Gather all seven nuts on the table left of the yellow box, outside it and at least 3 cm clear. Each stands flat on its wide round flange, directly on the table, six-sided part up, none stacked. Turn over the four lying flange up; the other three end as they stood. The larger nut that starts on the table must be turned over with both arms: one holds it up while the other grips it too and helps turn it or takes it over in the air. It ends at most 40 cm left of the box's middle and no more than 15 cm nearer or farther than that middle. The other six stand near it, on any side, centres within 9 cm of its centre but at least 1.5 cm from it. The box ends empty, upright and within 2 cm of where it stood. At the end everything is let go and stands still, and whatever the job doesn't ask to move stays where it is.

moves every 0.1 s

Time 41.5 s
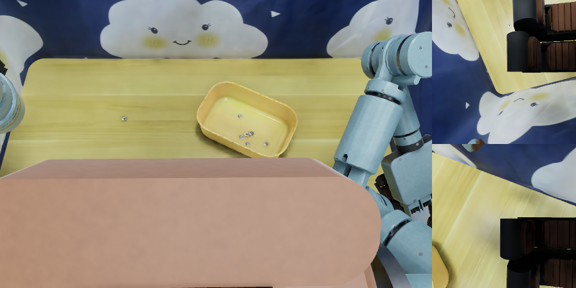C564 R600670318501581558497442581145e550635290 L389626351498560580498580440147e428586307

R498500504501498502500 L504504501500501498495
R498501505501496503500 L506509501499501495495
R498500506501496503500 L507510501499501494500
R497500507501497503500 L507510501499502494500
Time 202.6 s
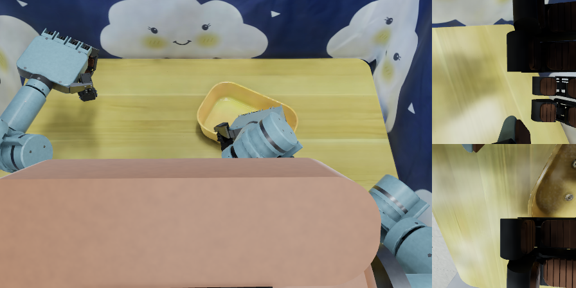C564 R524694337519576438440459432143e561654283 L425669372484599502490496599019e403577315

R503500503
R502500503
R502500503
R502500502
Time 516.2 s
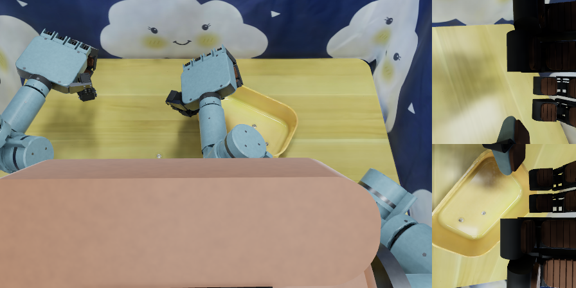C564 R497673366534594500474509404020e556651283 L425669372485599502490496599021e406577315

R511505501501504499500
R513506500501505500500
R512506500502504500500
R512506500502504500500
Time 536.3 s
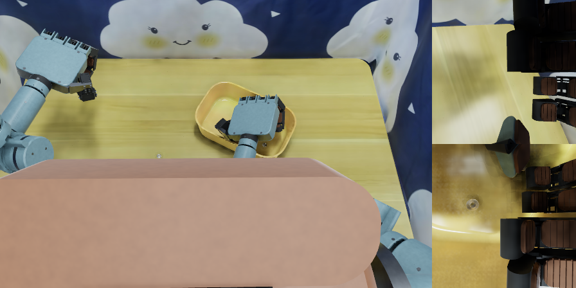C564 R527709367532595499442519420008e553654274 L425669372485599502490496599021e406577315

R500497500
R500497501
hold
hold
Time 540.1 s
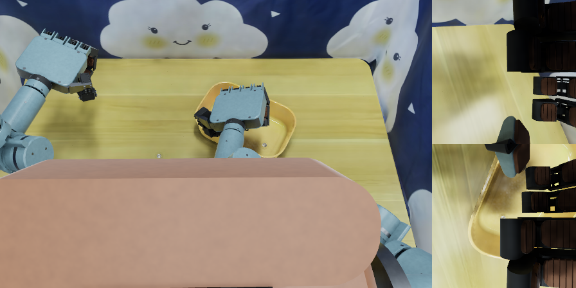C564 R512689355519596480445493417007e555656271 L425669372485599502490496599021e406577315

R495498498
R494499497499497501500
R491500496499495502500
R494500498499496501500
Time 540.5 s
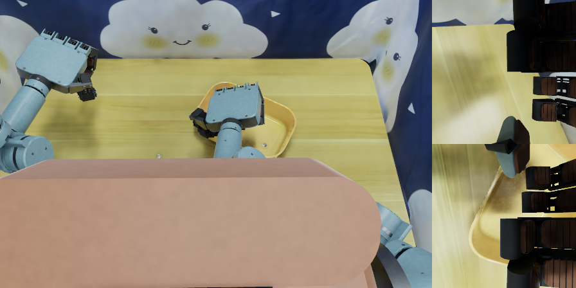C564 R509687354519596479451491413007e556657271 L425669372485599502490496599021e406577315

R496500498499496500500
R493499497499495501500e508503505
R495499498500497501500e507502506
R496499499500496501500
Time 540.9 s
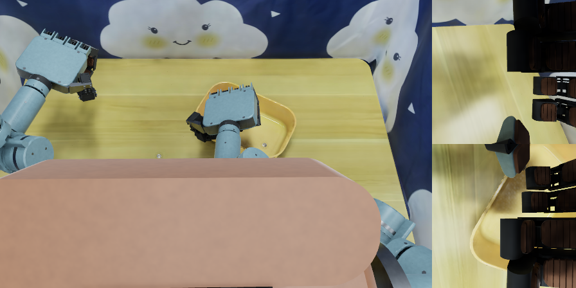C564 R506688352519596479457489411007e558658272 L425669372485599502490496599021e406577315

R495500498500495501500
R496500498500496500500
R496500498500496500500
R496500499500496501500
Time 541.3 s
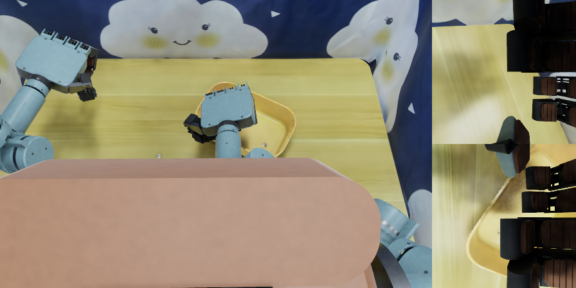C564 R504687352519596480463489408007e560659273 L425669372485599502490496599021e406577315

R497500499500497500500
R497500499500497500500
R497500499500497500500e506501505
R498500499500497500500e506501506
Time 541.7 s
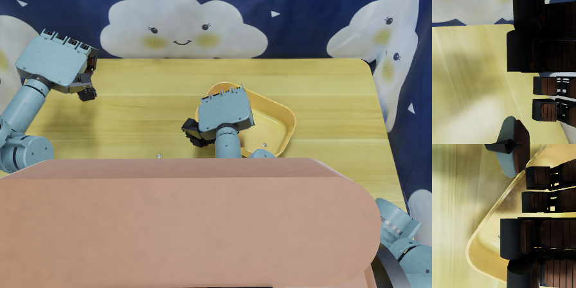C564 R502689351520596480467488406007e561659273 L425669372485599502490496599021e406577315

R498499500
R498499499501498500500
R498499499
R498500499500498501500
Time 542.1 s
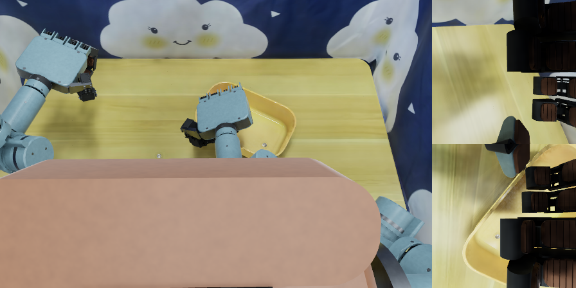C564 R502688351521596482470489405007e562659274 L425669372485599502490496599021e406577315

hold
R500499500501499500500
R498499500501498500500
R498500499
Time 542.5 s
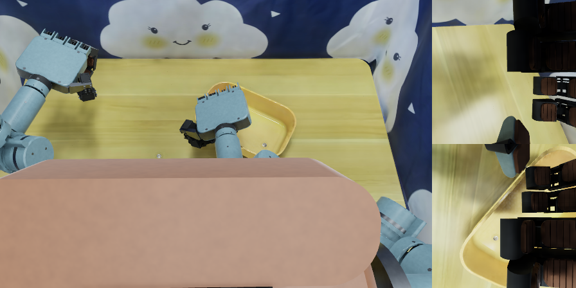C564 R501688350520596483472489404007e564660274 L425669372485599502490496599021e406577315

R499500499500498500500
R498499499e505500505
R499499500500498500500
R499499500
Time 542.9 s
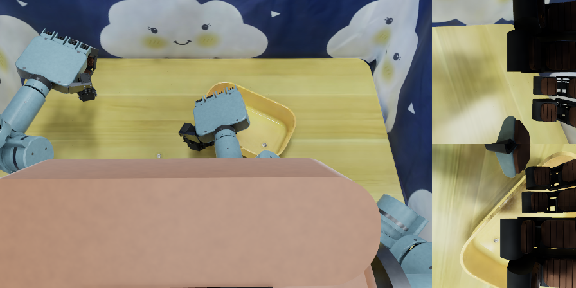C564 R500688349521596483476488404007e565660275 L425669372485599502490496599021e406577315

R499500500501499500500
hold
hold
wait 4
R497500498500497500500
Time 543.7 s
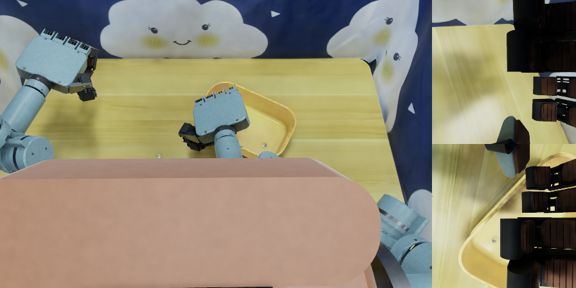C564 R499688349521596484477489403007e566660275 L425669372485599502490496599021e406577315

R493500497501493500500
R493501497501493501500
R494501496501494501500
R493501496502493500500
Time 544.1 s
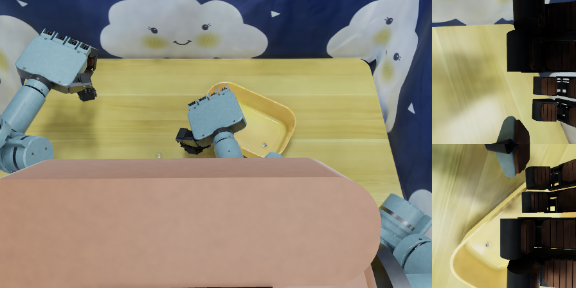C564 R496688348522597489488492401007e569661276 L425669372485599502490496599021e406577315

R493501496502493500500
R494501496502494500500
R493500496502493500500
R492500496502493500500
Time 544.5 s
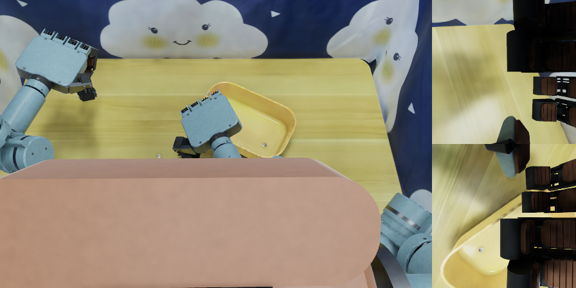C564 R493688346523597494499494400007e572662276 L425669372485599502490496599021e406577315

R493501496502493501500
R493501495502493501500
R493501495502493500500
R492501494502493500500
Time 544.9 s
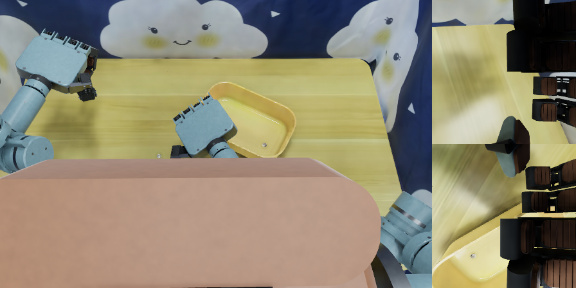C564 R489689343522598499510497401007e576663277 L425669372485599502490496599021e406577315

R492500495503493500500e504503495
R491501495503492500500e504503494
R491503493502493501500
R492502494502493501500
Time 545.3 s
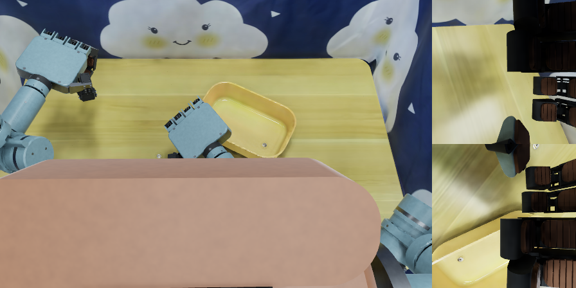C564 R485689341521598507522502402007e578664276 L425669372485599502490496599021e406577315

R492503494503493500500
R493504494503493500500
R492504493503493500500
R492505494503493500500e502503492
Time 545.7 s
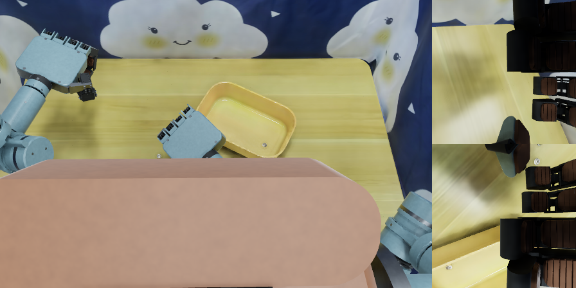C564 R481690338519597514533507406007e580664277 L425669372485599502490496599021e406577315

R492505494502493500500e501504491
R492507493501494501500
R492506494503494501500
R493507495503494500500
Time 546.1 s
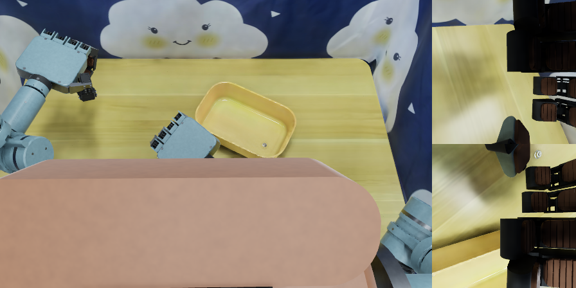C564 R478692336517597519541511409007e581665275 L425669372485599502490496599021e406577315

R493508494502494500500
R493508494503494500500
R494509495503495500500
R494509495502495500500
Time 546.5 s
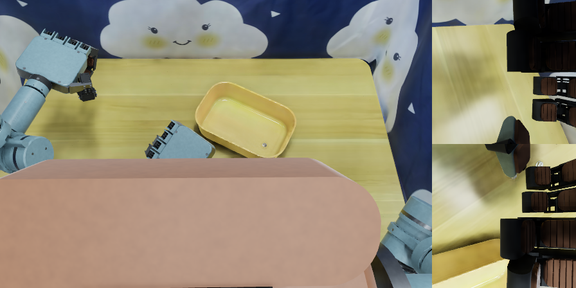C564 R474696333514596525550515414007e582665275 L425669372485599502490496599021e406577315

R494508495502495500500
R497505498e498502494
R497505498501498500500
R496507496500497500500
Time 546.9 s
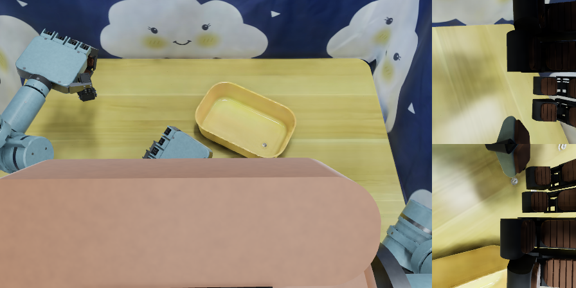C564 R473698332513595528553517417007e582666274 L425669372485599502490496599021e406577315

R497507497501497500500
R497506497
R498506498501498500500
R497505497
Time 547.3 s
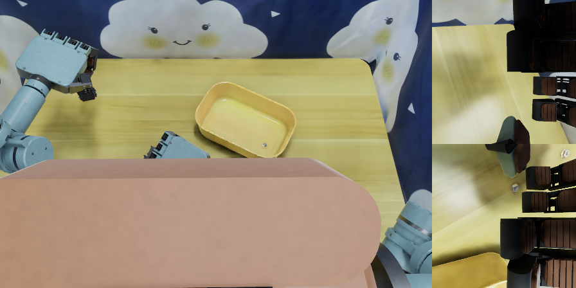C564 R472701330512595530556518420008e581666273 L425669372485599502490496599021e406577315

R499504499
R499504499
R500505500
R500504500
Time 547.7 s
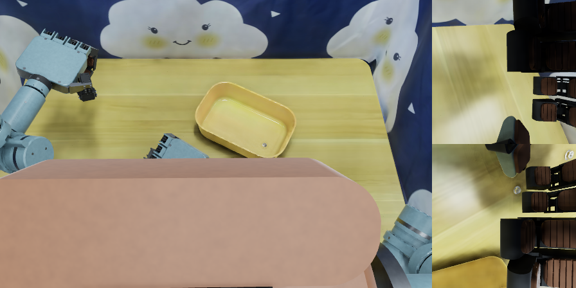C564 R471703330512595530557518420007e580666271 L425669372485599502490496599021e406577315

R500503500
R500502500
R500503500
R500503500
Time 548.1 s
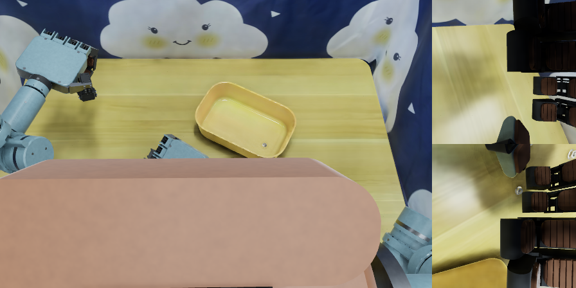C564 R471704330512595530557518420007e579667270 L425669372485599502490496599021e406577315

R500503500
R500502500
R500502500
R500503500
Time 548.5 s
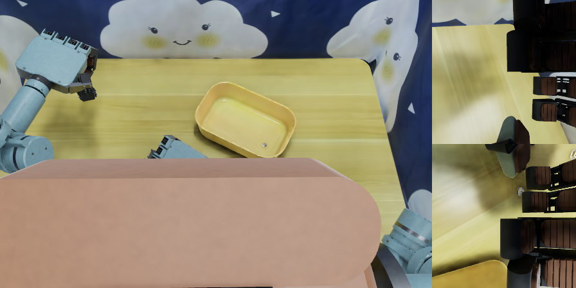C564 R471705330512595530557518420007e579667270 L425669372485599502490496599021e406577315

R500502500
R500501500
R500502500
R500503499
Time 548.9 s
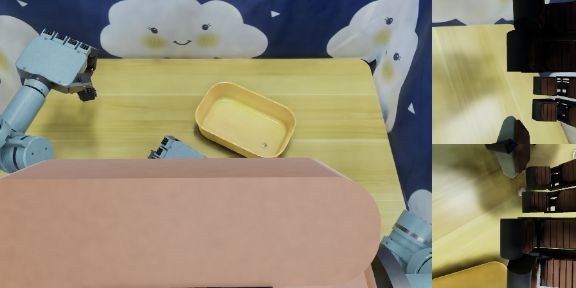C564 R471706330512595530557518420007e578667269 L425669372485599502490496599021e406577315

R500502500
R500502500e501500503
R500502500
R500503499
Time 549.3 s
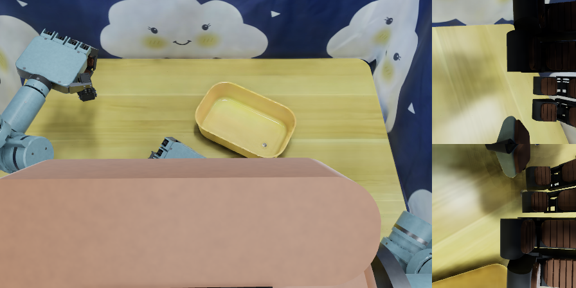C564 R471707330512595530557518420007e578667269 L425669372485599502490496599021e406577315

hold
hold
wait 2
R500501500
R500502500
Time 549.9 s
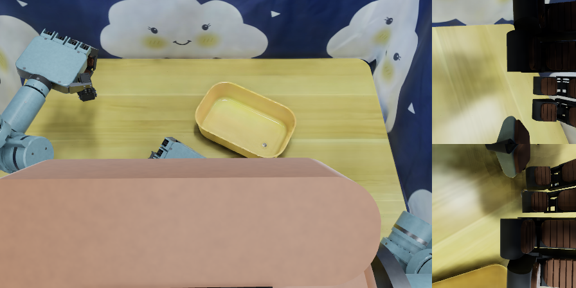C564 R471707330512595530557518420007e578667268 L425669372485599502490496599021e406577315

R500502500
R500502500
R500502500
R500502500
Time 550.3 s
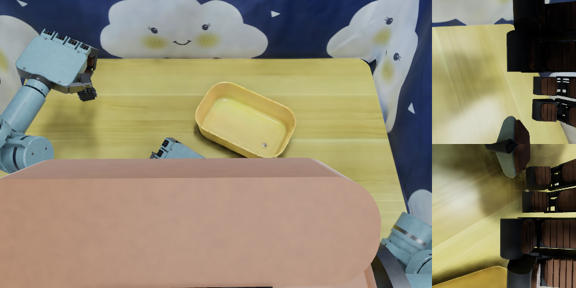C564 R471708330512595530557518420007e578667268 L425669372485599502490496599021e406577315

hold
R500502500
R500502500
hold
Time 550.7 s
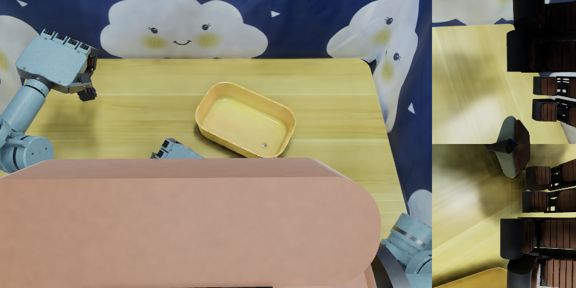C564 R471709330512595530557518420007e577667268 L425669372485599502490496599021e406577315

R500501500
R500503500
hold
R500501500
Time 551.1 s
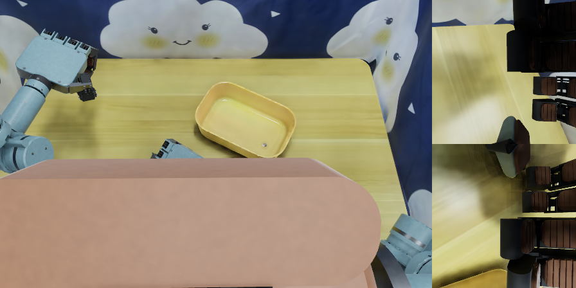C564 R471709330512595530557518420007e577667267 L425669372485599502490496599021e406577315

R500502500
hold
R500502500
R500500500
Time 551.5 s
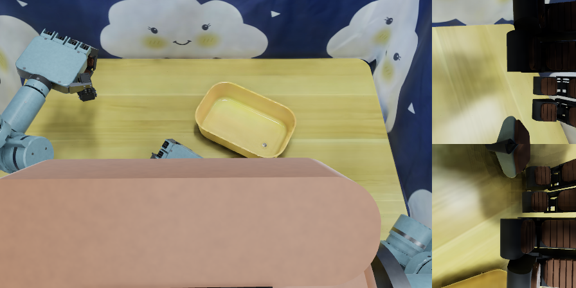C564 R471710330512595530557519420007e576667267 L425669372485599502490496599021e406577315

R500500500
hold
hold
R500499500500500500509
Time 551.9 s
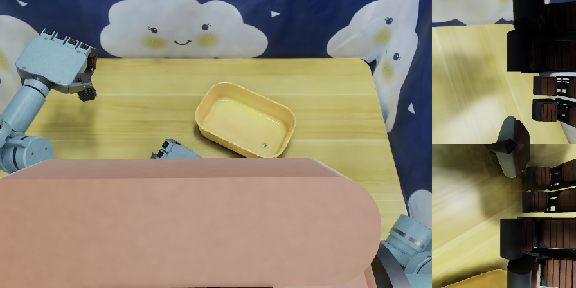C564 R471710330512595530557519420008e576667267 L425669372485599502490496599021e406577315

R500498500500500500509
hold
hold
R500497500
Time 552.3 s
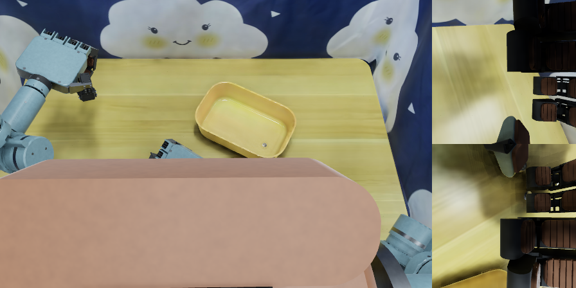C564 R471710330512595530557518420012e576667267 L425669372485599502490496599021e406577315

R500495500
R500490500500500500508
R500486500500500500508
R500476500
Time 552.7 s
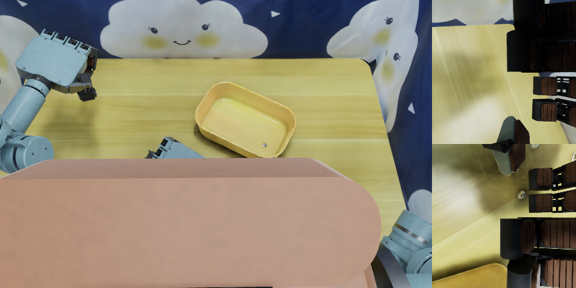C564 R471704329512595529557518419019e579666270 L425669372485599502490496599021e406577315

R500468500
R499465501
R500465501
R500480500
